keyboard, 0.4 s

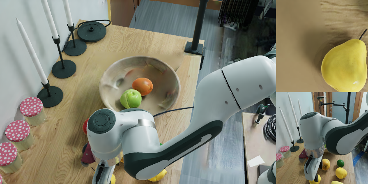R -88 985 392, 1 100 -1, 27 1 96, 75. Camera 1087, 0 80 59, 100 0 0

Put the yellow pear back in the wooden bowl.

> a25 f48 w1 e6
